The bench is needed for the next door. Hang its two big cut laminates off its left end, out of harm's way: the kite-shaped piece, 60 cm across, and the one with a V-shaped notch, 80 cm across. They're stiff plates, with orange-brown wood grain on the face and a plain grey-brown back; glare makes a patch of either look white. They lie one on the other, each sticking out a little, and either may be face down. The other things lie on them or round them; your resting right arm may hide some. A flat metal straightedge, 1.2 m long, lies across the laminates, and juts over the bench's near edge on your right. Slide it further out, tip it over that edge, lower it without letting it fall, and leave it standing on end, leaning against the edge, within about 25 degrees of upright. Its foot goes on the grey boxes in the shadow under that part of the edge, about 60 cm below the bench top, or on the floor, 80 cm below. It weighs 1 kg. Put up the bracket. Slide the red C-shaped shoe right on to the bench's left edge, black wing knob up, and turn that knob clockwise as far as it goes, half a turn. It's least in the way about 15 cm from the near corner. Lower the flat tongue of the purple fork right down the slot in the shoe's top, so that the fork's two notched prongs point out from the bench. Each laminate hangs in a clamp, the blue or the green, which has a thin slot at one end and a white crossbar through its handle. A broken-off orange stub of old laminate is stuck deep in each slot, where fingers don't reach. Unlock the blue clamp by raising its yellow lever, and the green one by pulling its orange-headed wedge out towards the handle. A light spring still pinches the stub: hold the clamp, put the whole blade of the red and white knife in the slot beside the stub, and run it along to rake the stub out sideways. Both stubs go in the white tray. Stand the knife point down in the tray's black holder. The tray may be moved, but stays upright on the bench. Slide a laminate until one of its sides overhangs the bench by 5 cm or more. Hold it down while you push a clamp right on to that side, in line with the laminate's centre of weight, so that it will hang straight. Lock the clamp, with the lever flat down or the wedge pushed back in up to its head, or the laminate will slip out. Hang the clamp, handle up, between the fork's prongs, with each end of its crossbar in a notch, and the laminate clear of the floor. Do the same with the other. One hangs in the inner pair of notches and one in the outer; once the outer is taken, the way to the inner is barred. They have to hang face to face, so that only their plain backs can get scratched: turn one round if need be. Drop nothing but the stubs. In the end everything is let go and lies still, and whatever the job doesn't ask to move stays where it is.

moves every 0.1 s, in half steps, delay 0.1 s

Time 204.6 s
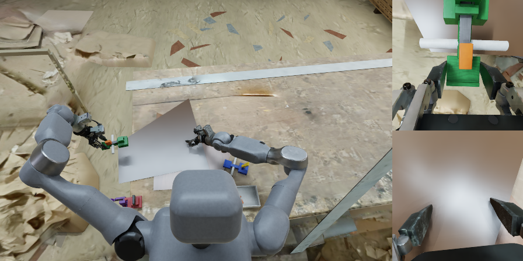C555 R498783437444566551567500574086e611701352 L387752402537592510526500403046e392647318

R503504501
R504504500
R504504500
R504504500
R504504500
R504504500
R504504500
R503504501
R503504501
R503504501
R503504501
R503504501
R502504499
R502504499
hold
L476518494
L452536489
L438546484
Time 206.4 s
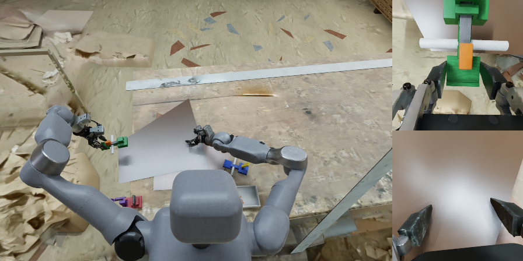C555 R498783437444565551567500574087e611701352 L384756401538592510525500403046e391650319

L437544487
L438542490
L437542488
L437546488500500500490
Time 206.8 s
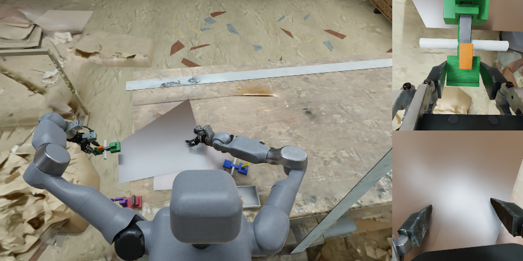C555 R498783437444565551567500574087e611701352 L372764398538592510525500403046e388658322

L440548489
L447542491
L465546494
L480554499
